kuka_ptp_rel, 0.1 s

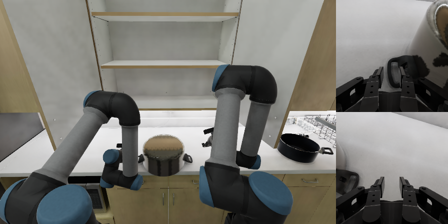R joints -203 -45 136 -222 -74 -30, 562 -311 147, 69 0 -73, 17 -97 15, 28. L joints -201 -25 125 -240 -90 -11, 581 207 64, 72 -28 -64, -24 -96 15, 28. Camera -300 39 800, 91 -8 -41, -8 -100 0

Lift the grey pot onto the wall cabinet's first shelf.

R: PTP_REL {A1 1.08, A2 3.23, A3 -0.87, A4 -3.00, A5 0.96, A6 3.59}
R: GRIP(27.7)
L: GRIP(28.1)
